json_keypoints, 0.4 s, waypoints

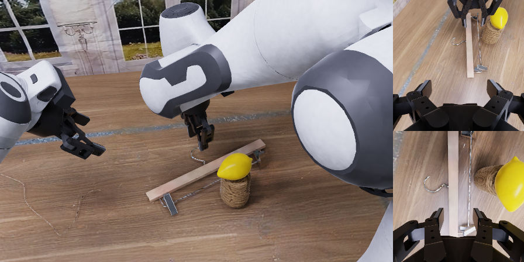R 481 -88 161, -9 -8 -99, -94 -33 11, 45. L 452 138 251, 20 -55 -81, -94 -34 0, 85. Camera -89 13 879, 63 -11 -77, -17 -99 0
{"right": {"points": [492.5, -77.9, 280.3, 511.7, -77.3, 157.5, 451.2, -98.5, 164.9]}, "left": {"points": [428.1, 204.0, 348.6, 402.3, 120.2, 251.3, 500.8, 156.0, 250.8]}}

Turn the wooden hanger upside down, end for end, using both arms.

{"right": {"points": [498.9, -54.9, 258.3, 516.3, -52.1, 135.3, 455.3, -73.1, 143.3]}, "left": {"points": [423.5, 223.0, 356.8, 398.8, 133.5, 264.5, 498.0, 167.9, 264.2]}}
